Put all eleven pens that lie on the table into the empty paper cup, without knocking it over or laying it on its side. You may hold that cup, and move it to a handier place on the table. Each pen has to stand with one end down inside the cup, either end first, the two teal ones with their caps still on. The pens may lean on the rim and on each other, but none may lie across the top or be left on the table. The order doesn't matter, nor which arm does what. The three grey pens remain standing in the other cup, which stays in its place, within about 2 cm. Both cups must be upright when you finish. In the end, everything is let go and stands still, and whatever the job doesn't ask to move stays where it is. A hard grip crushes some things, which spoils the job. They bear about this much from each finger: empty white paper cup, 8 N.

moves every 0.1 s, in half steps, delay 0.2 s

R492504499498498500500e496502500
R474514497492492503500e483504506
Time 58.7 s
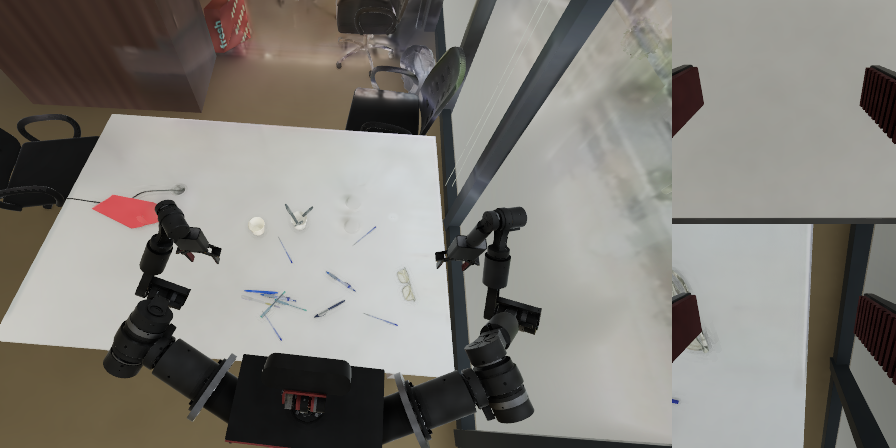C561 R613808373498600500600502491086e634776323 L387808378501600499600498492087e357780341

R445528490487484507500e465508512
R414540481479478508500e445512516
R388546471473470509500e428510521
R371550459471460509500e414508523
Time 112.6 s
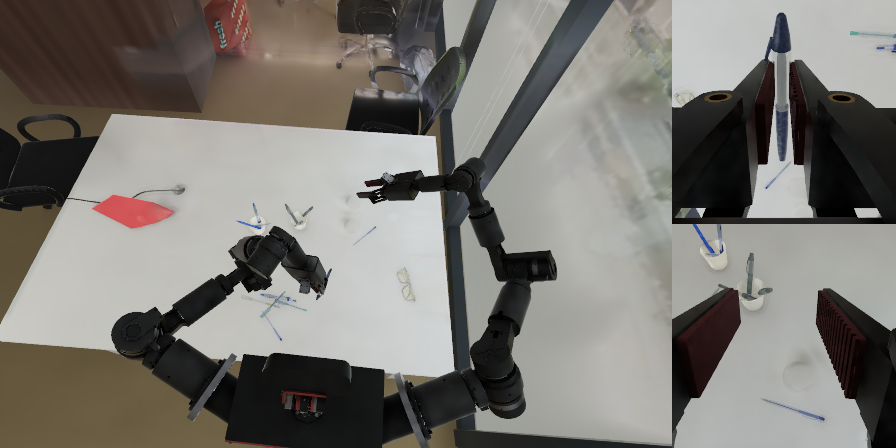C561 R529753423436567538552501586047e633740345 L495765337522598499405521525009e437744357

hold
hold
L497504506494496499500e488506505
L492514523476484496500e458526518
L485528546451468493500e417552531
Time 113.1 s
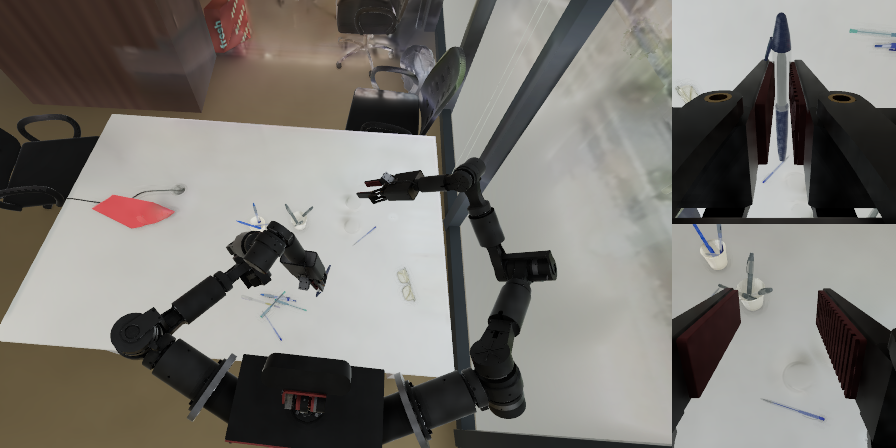C561 R529753423436567538552501586047e633740345 L495764337522598499405522523009e435742359

L472536577432450487500e373576533
L453536615422432480500e334588525
L429534652419420474500e306590506
L393534690423410470500e287580482
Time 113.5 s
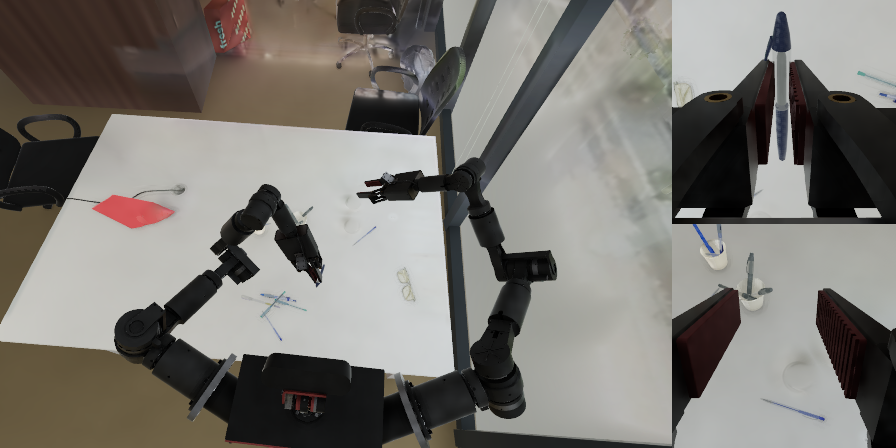C561 R529753423436567538552501586047e633740345 L492769349534589470406532487009e416753363

L353530714432404469500e285560458
L312526724445404469500e291536441
L286520707459410474500e314512431
L285510675472422481500e348494433
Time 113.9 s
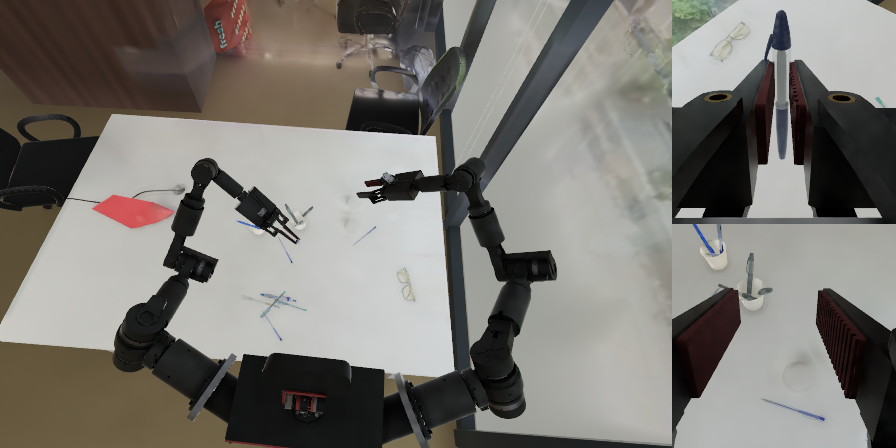C561 R529753423436567538552501586047e633740345 L469774389575556466445524420009e376767359

L318504625483440488500e388484445
L383498572491464493500e434486465
L450500525498486498500e474492487
L490500505
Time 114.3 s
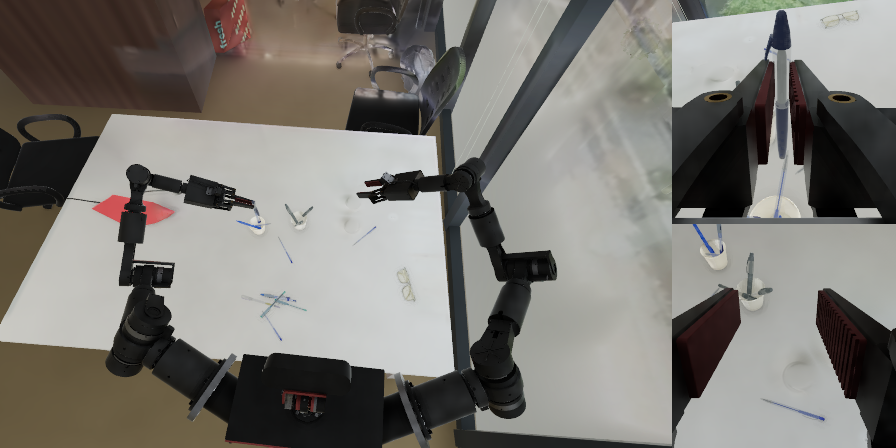C561 R529753423436567538552501586047e633740345 L429775422591541500495511401009e347767347

hold
hold
hold
L498512500
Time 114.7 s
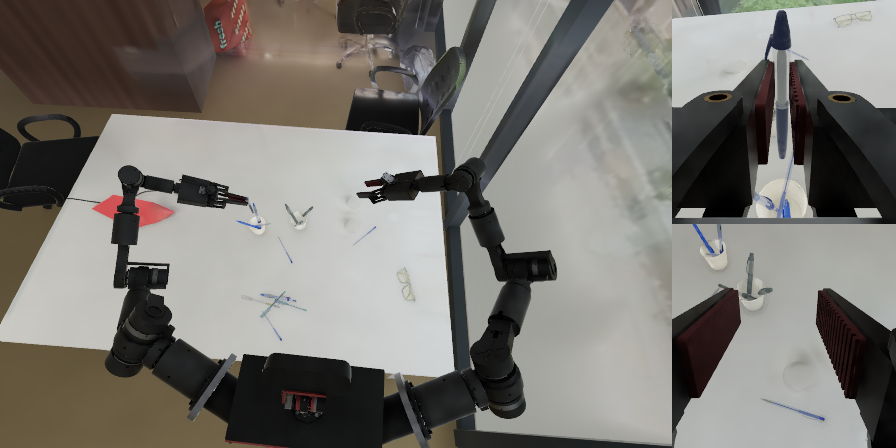C561 R529753423436567538552501586047e633740345 L426775424591541503499511401009e344767346

L498524498
L498528496
L498530496498502500500
L498530498
L500526498
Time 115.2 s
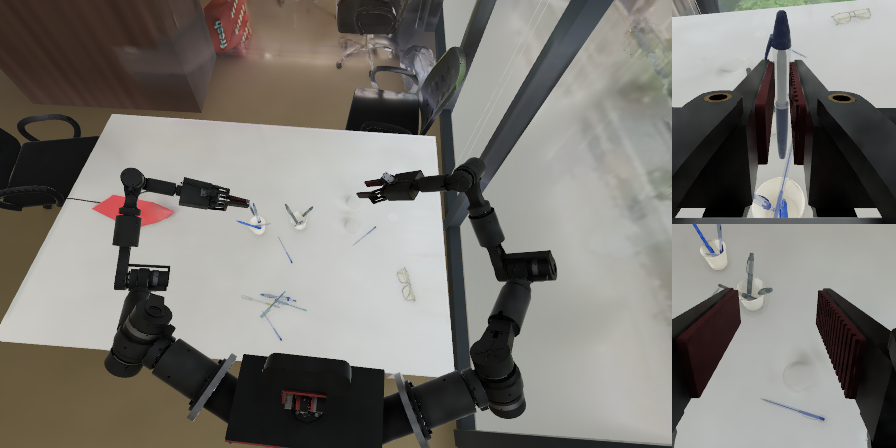C561 R529753423436567538552501586047e633740345 L426779423591540503498511401009e344768345

L500526498
L500528500
L500530500
L500530500
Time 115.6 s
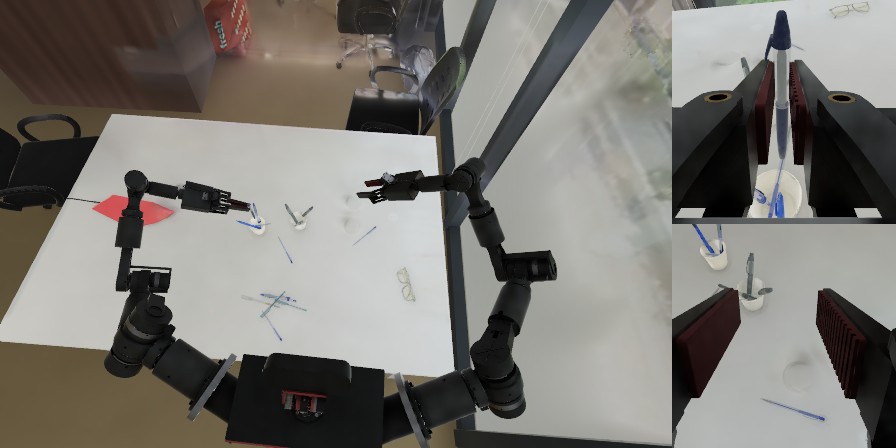C561 R529753423436567538552501586047e633740345 L426785423591541502497510401009e345770344

L500528500
L500526500
L500528500
L500528500
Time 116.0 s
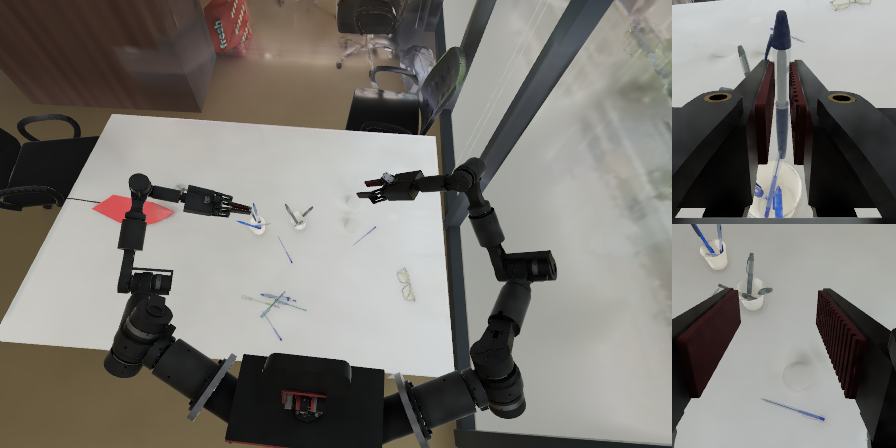C561 R529753423436567538552501586047e633740345 L426791423591540502497510401009e346771343

L502528500
L500528500
L500528498
L500528498
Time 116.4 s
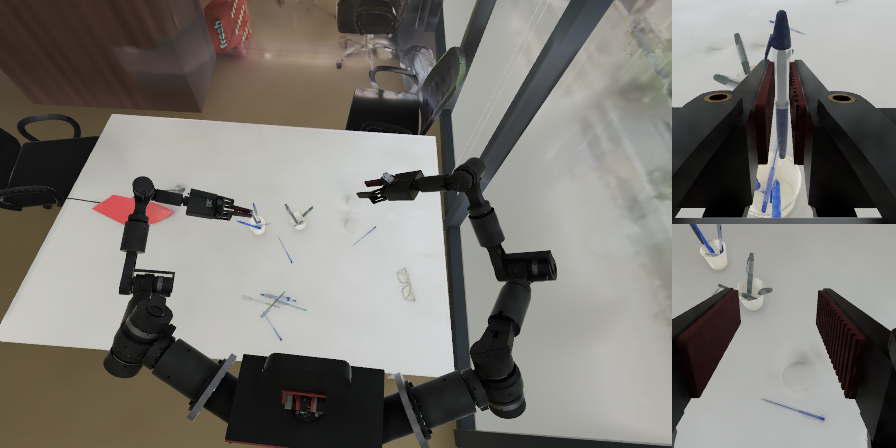C561 R529753423436567538552501586047e633740345 L426796423591540502497510401009e346773342

L500522500
L500524500
L500528500
L500522500
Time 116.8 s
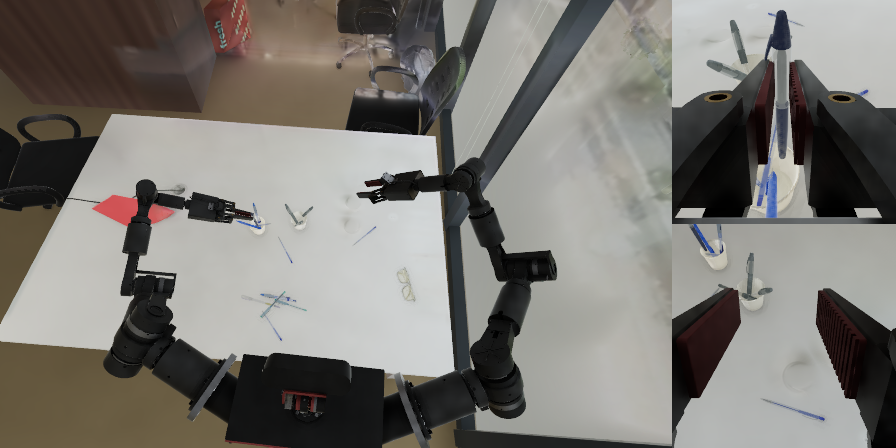C561 R529753423436567538552501586047e633740345 L426802423591540502497510401009e347774341

L502522500
L500526500
L500522500
L500522500
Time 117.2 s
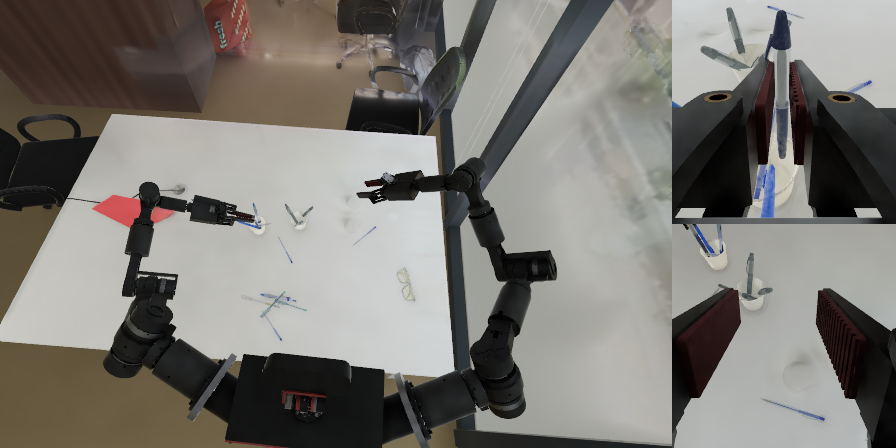C561 R529753423436567538552501586047e633740345 L426807423591540502497510401009e348775341

L500528500
L500524500
L502512500
L500506500
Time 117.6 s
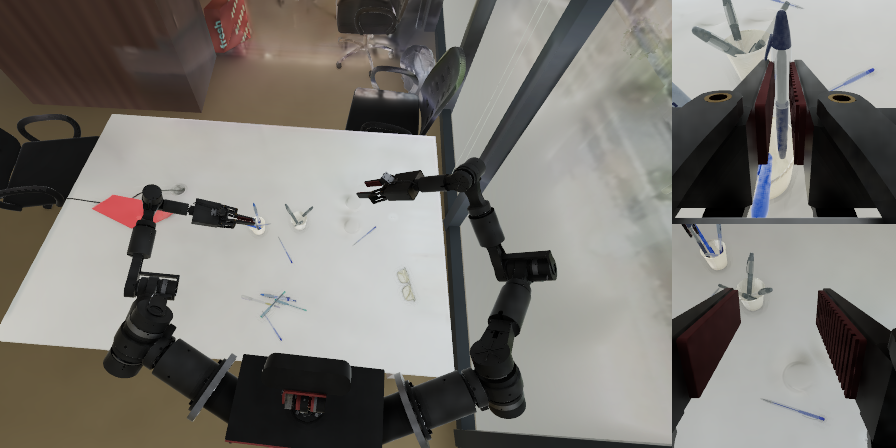C561 R529753423436567538552501586047e633740345 L426812422591541502498510401009e349776341

L500502500500500500512
L500502500500500500512
L500500500500500500510
hold
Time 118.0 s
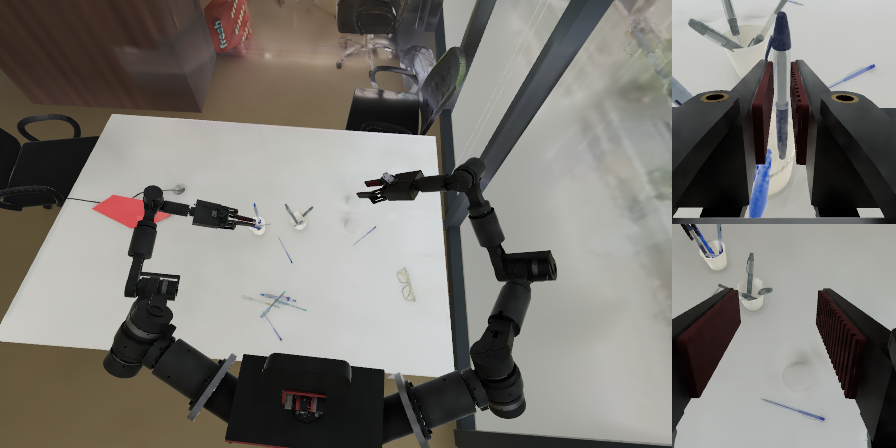C561 R529753423436567538552501586047e633740345 L426813422591541502498510401014e349776341

hold
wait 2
L496482498
L492464497
L485446495
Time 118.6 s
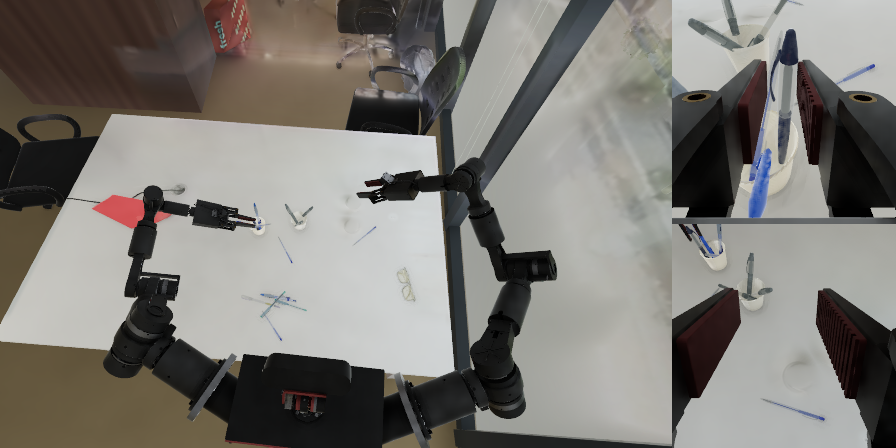C561 R529753423436567538552501586047e633740345 L426813422591541502498510400018e349776341

L481434494
L475430507497500514531
L468432521493498527531
L467428528495498529521
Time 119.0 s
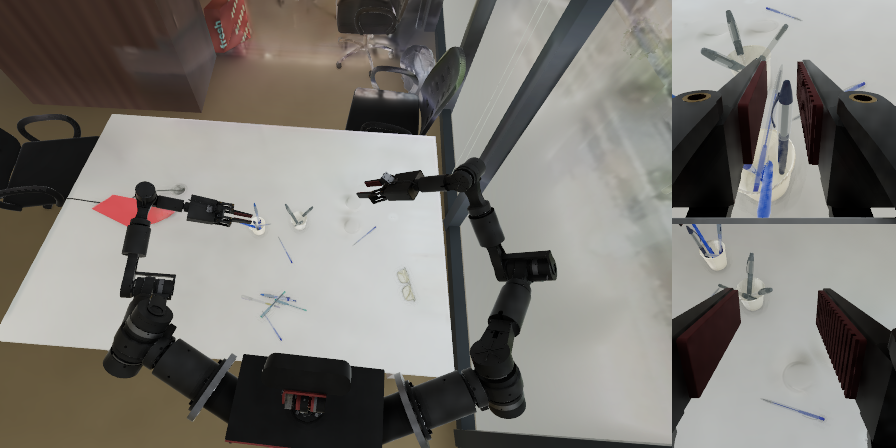C561 R529753423436567538552501586047e633740345 L423802421591542501498508400023e346773342

L467426528495500529505
L467426530495500529500
L465424532493500529500
L480454518498500516500
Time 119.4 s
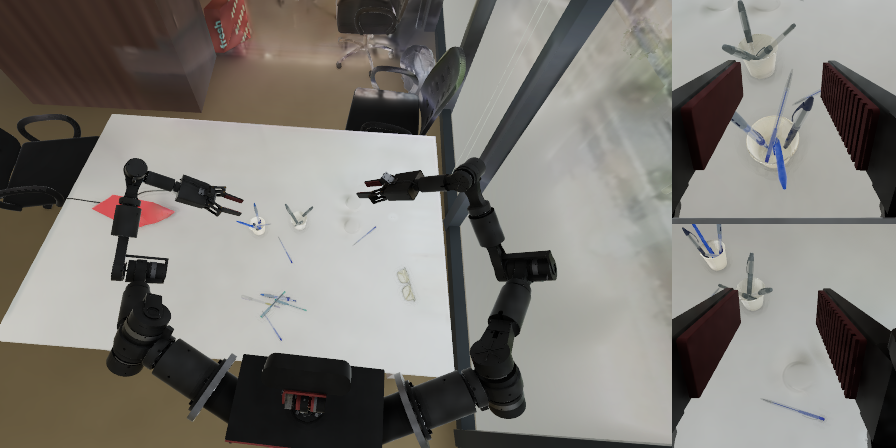C561 R529753423436567538552501586047e633740345 L417788426580560499498501400048e344760351

L497480508
hold
hold
hold
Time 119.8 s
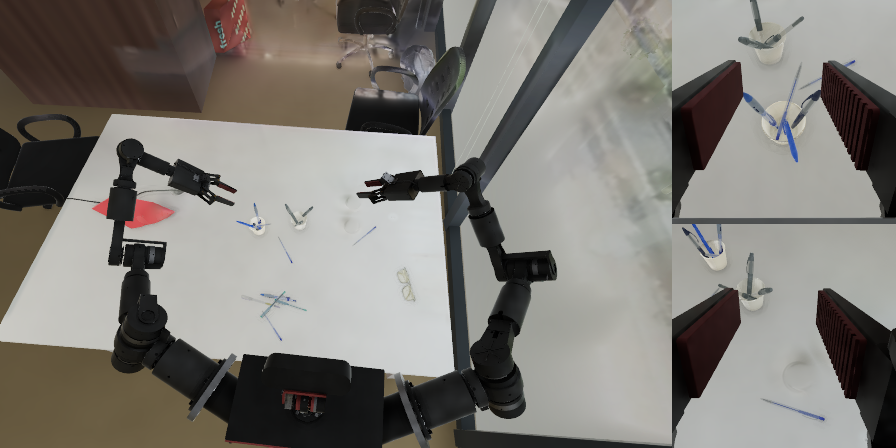C561 R529753423436567538552501586047e633740345 L413779430574567499498500400048e346749358

L524462498507508509500
L546422495516514518500
L534440499547544511500
L512482501571574503500
L500502500536540500500
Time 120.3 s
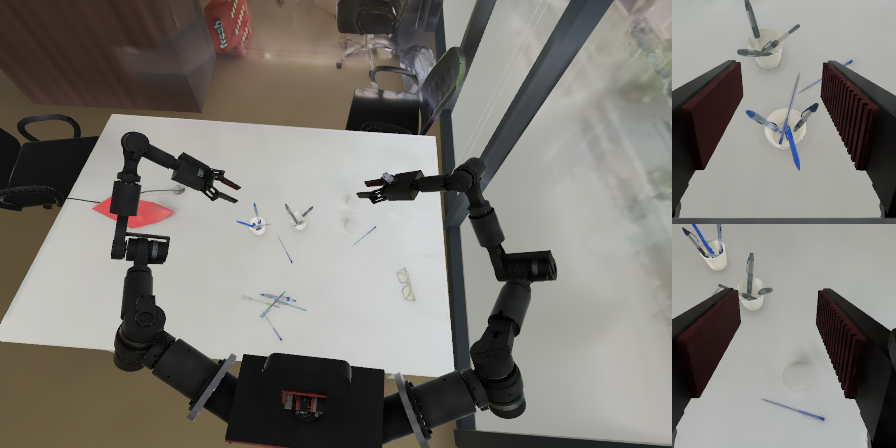C561 R529753423436567538552501586047e633740345 L418771429569573498486511402048e348745361

L498498500504506500500
hold
hold
L509508505504502504500e502504500
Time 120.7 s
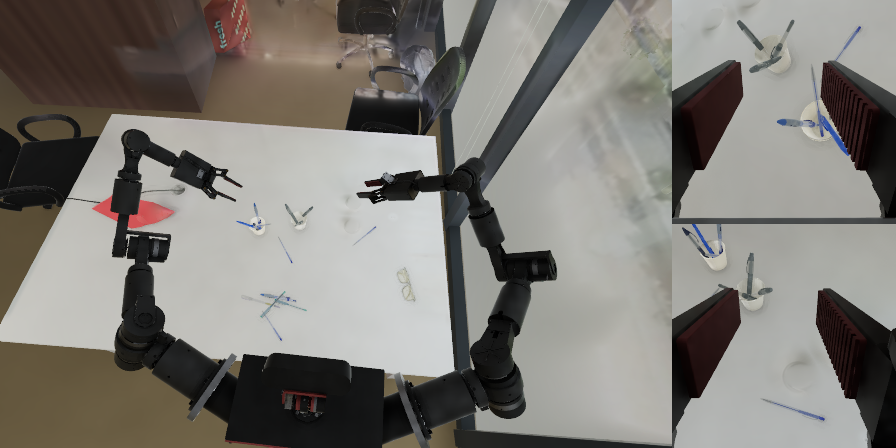C561 R529753423436567538552501586047e633740345 L418770429568574499463532413048e350745362

L528534517513508511500e517508504
L552566535524516520500e535514512
L579590546535526529500e556518518
L604602552546540534500e572520521
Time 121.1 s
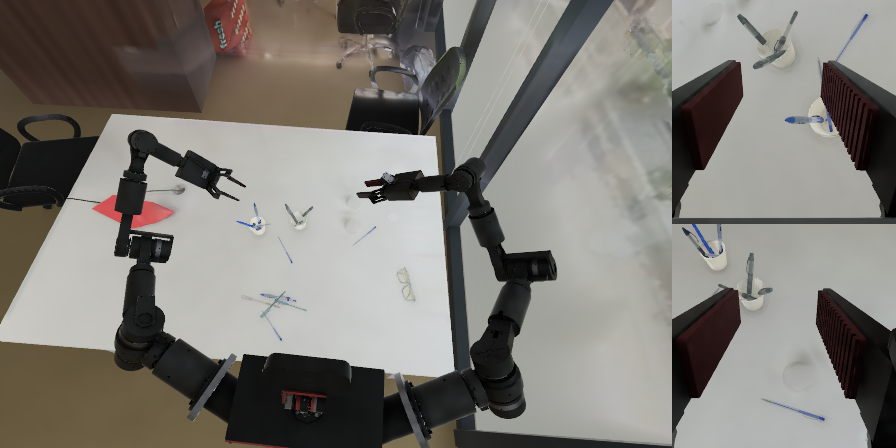C561 R529753423436567538552501586047e633740345 L422775432564577502458536417048e353745363

L630604553554552539500e587520521
L658596546563562542500e596522518
L684576529570574539500e602524512
L712558504572582537500e605524503
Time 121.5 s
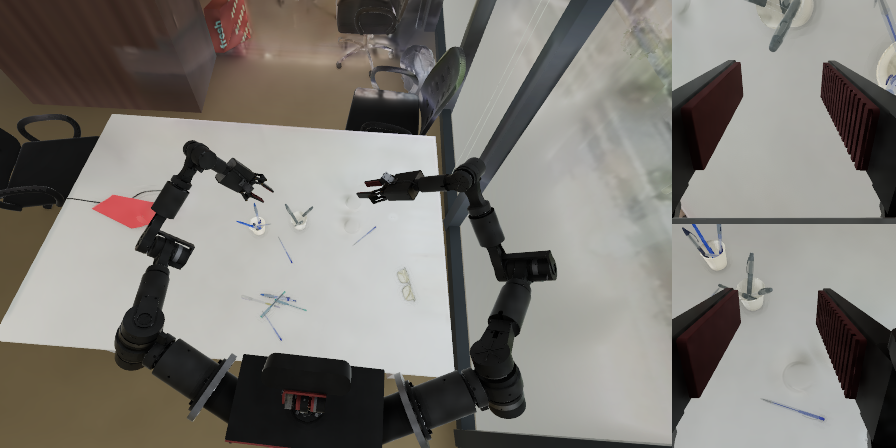C561 R529753423436567538552501586047e633740345 L444796443544588516425546452048e367750366

L725538477570584533500e604520499
L730520448567586527500e600516494
L719506423561580522500e589516489
L686502413550568517500e575512486
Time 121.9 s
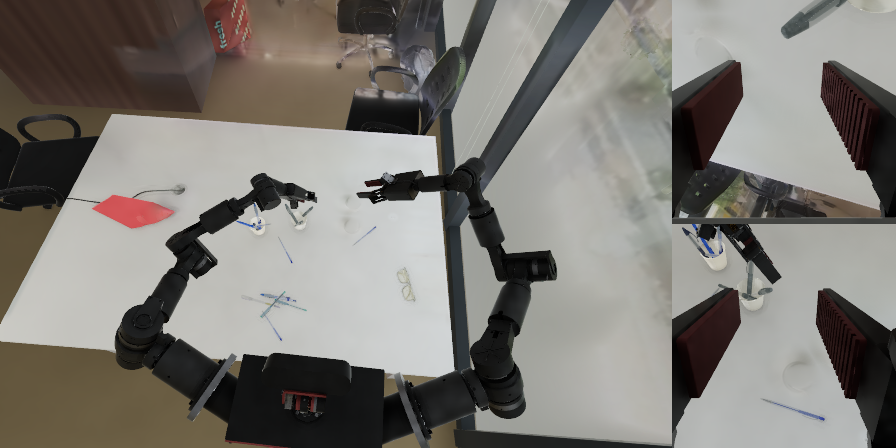C561 R529753423436567538552501586047e633740345 L487807444538584539408529528048e388754367

L644498417537554510500e555508488
L585498445523532506500e531504493
L532500477508512503500e514500497
L506500497
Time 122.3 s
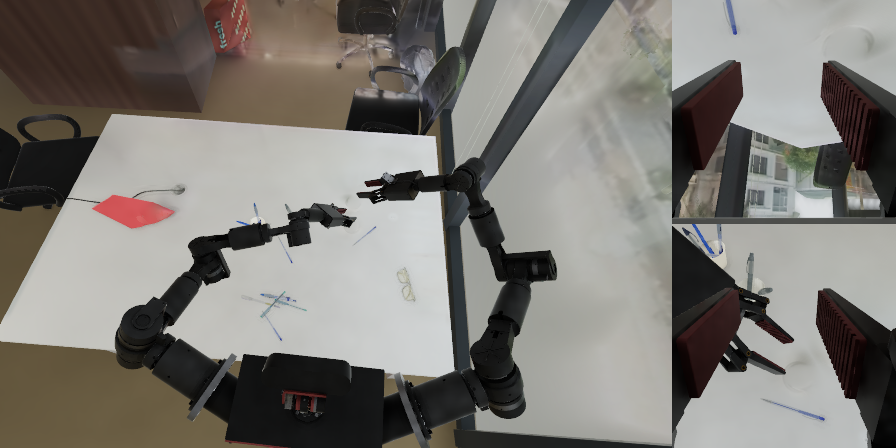C561 R529753423436567538552501586047e633740345 L523807427550574545431503572048e402757365

hold
hold
hold
L510538495e507516489
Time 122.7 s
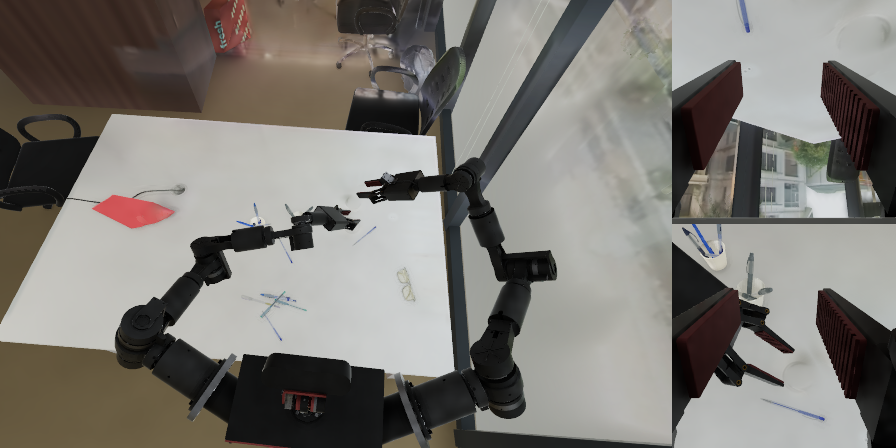C561 R529753423436567538552501586047e633740345 L525807425551573545433500574048e404758364

L530622477500498500500e522552464
L543682451e534576442
L536656444e529564447
L517572466e513530474
L505516489
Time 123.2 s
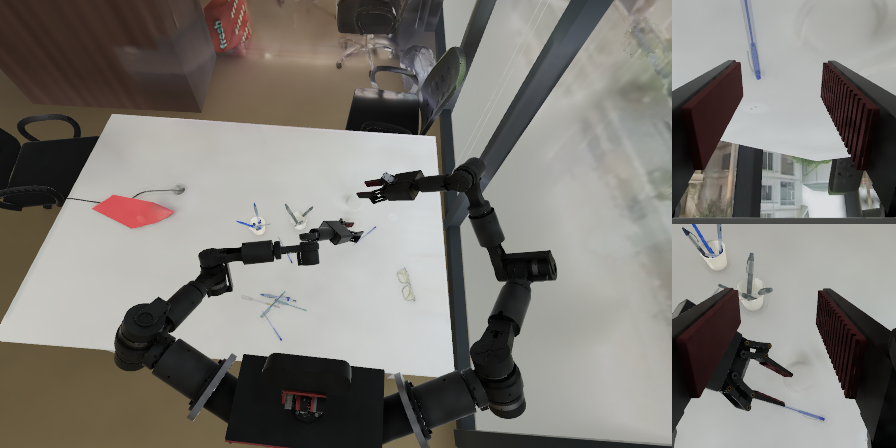C561 R529753423436567538552501586047e633740345 L531831421550573547432500573048e407766358

hold
hold
hold
L498502500500502500474
L498504498500502500474
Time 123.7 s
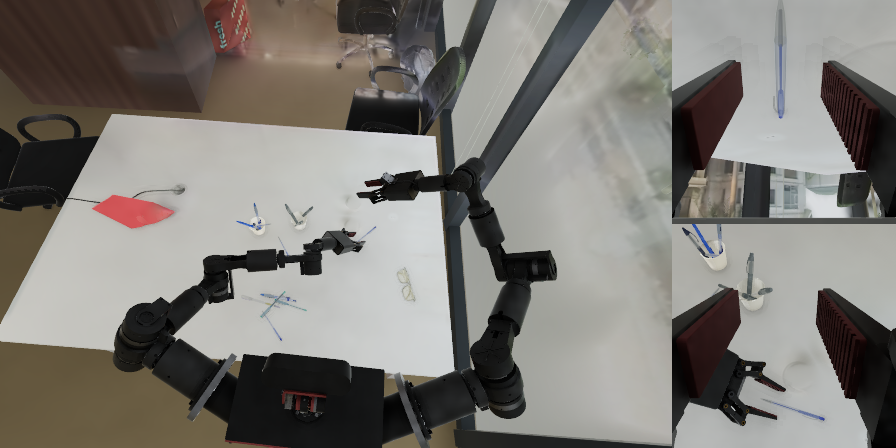C561 R529753423436567538552501586047e633740345 L533837417550574546432500574048e409769355

L498504498500500500482
L500504496
L500506496
L500504498
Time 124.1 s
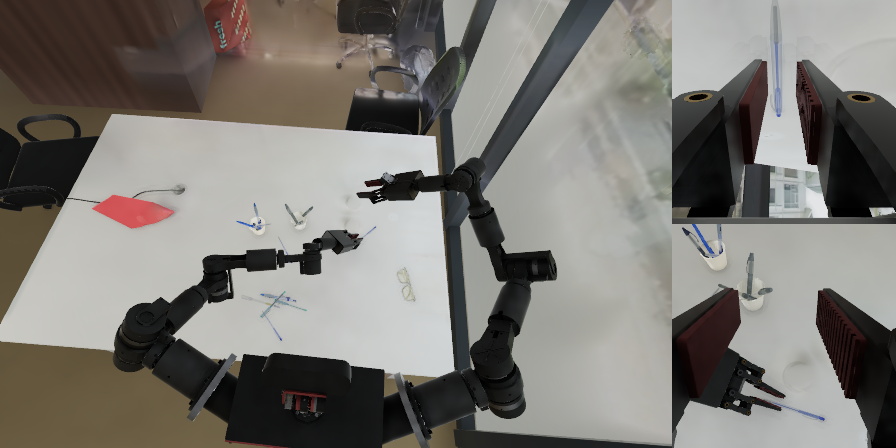C561 R529753423436567538552501586047e633740345 L533837417550573546432500574018e409769355

L500504500
L500506500
L500506500
L500506500
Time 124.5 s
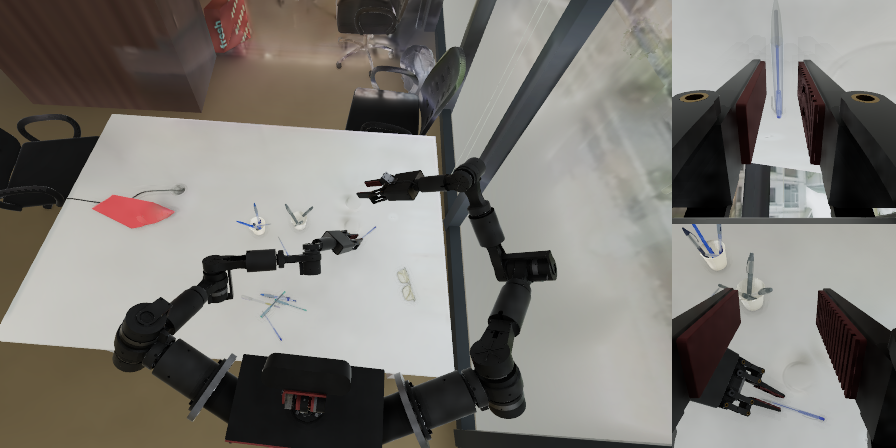C561 R529753423436567538552501586047e633740345 L533838417550573546433500574019e409770355

L500504500
L500506498
L500506498
L500504500
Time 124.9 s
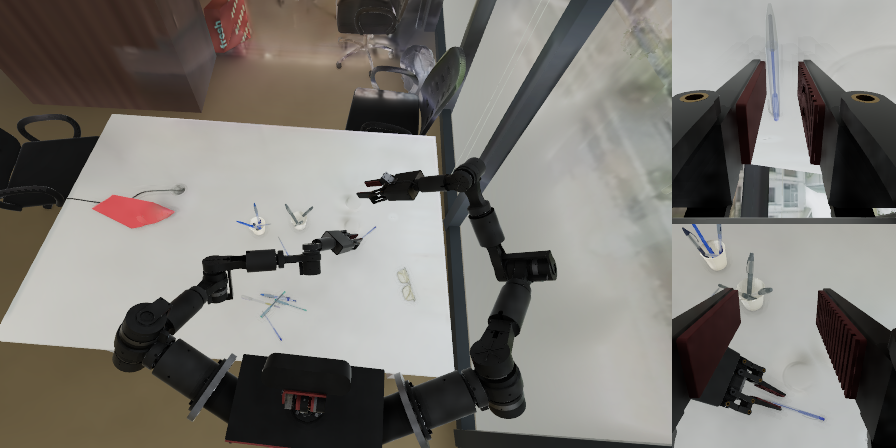C561 R529753423436567538552501586047e633740345 L532838418550573546432500574019e409770355

L500504500
L500506500
L500506500
L500506500
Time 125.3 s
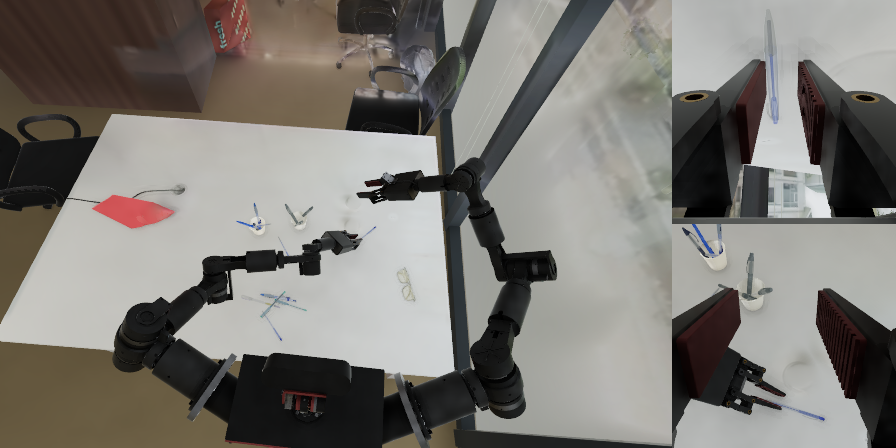C561 R529753423436567538552501586047e633740345 L532839418550573546432500574019e409770354

L500506500
L500506498
L500500500
L500500500
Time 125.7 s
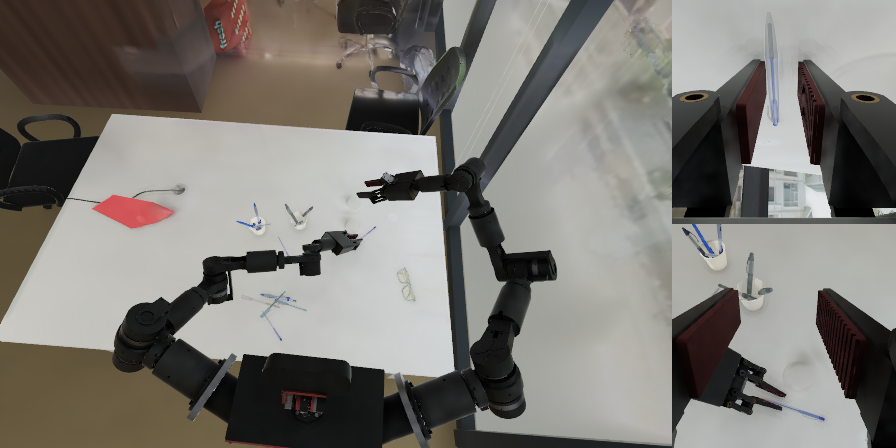C561 R529753423436567538552501586047e633740345 L532840418550573547432500574019e409770354

hold
hold
L500500500500500500486
L500500500500500500486
L500500500500500500491
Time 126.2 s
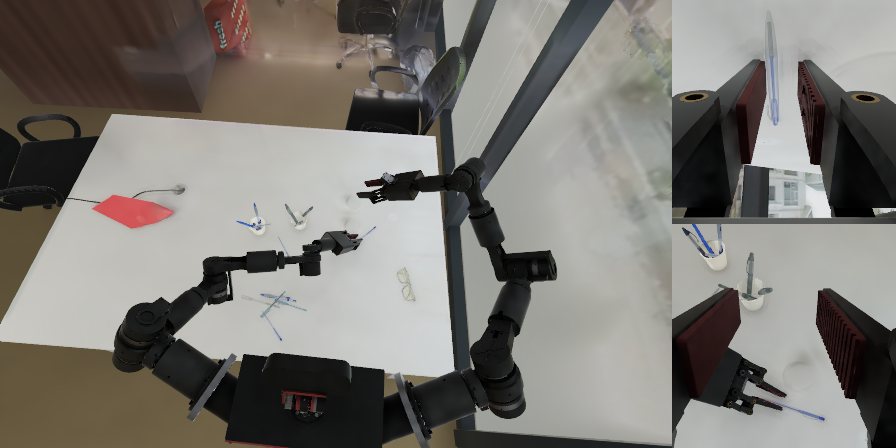C561 R529753423436567538552501586047e633740345 L533840418550573547432500574017e409770354

hold
hold
hold
L500474500500500500506
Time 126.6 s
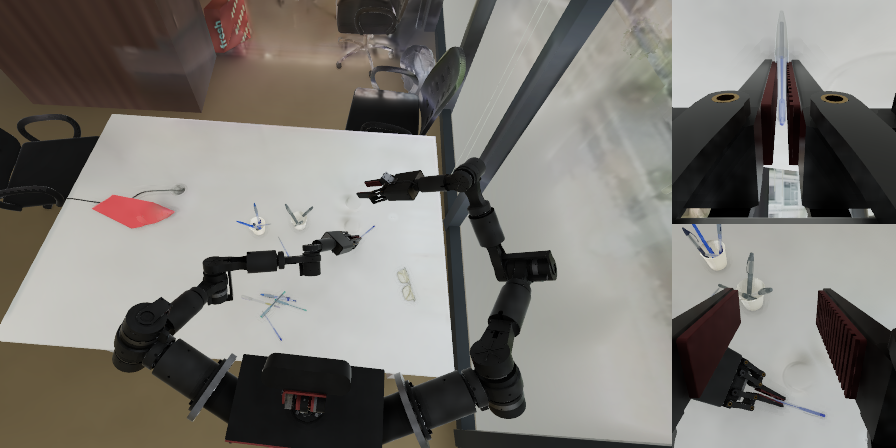C561 R529753423436567538552501586047e633740345 L533840418550573547432499574005e409770354

L500448500
L476426504492490497500
L453408509485480493500
L443402512483476494500
L445402512483476494500
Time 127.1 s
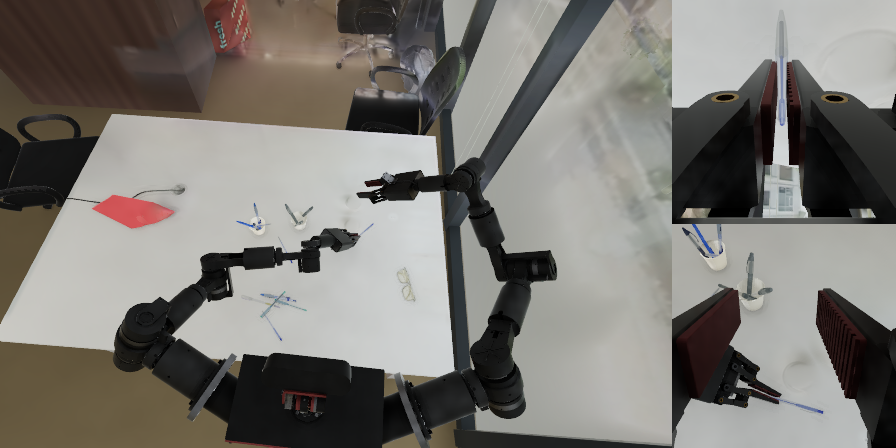C561 R529753423436567538552501586047e633740345 L529830417549575545429503570006e407767357

L445404512481472494500
L445402512479470492500
L447400511479472492500
L445400512479470490500
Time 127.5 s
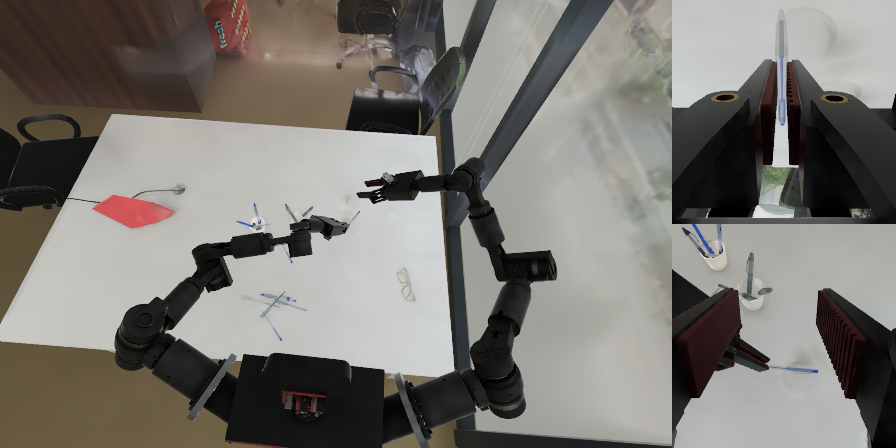C561 R529753423436567538552501586047e633740345 L517811419543579544417516553006e403761362

L445402510479470490500
L445402510481472492500
L445402512481472492500
L447400511481472490500
